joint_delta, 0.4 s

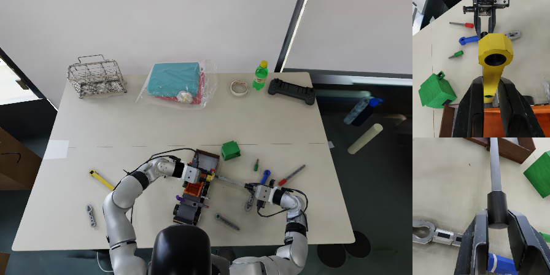R joints -18 -54 10 38 19 -35 63, 299 -219 40, 49 73 -48, 86 -31 41, 18. L joints -93 37 -114 33 -68 -39 -43, 314 -58 121, -8 -89 -45, -86 29 -43, 14. Camera -5 -37 995, 48 -2 -88, -3 -100 1

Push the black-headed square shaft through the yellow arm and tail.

R501502505478492517487482 L500500500500500500500486
